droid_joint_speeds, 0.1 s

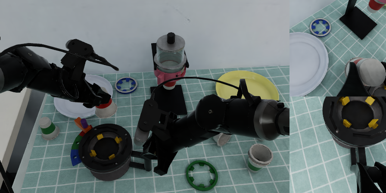R joints 39 116 -74 42 28 -68, 309 69 86, 13 60 -79, 98 -21 0, 18. L joints -4 106 -68 -47 38 67, 431 183 151, 43 -52 -74, -66 -74 14, 39. Camera 17 49 586, 68 4 -73, 1 -100 -4

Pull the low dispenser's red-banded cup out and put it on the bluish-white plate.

[0.00, 0.00, 0.00, 0.00, 0.00, 0.00, 0.96, 0.15, 0.64, -0.75, 0.67, -0.28, -0.91, 0.72]
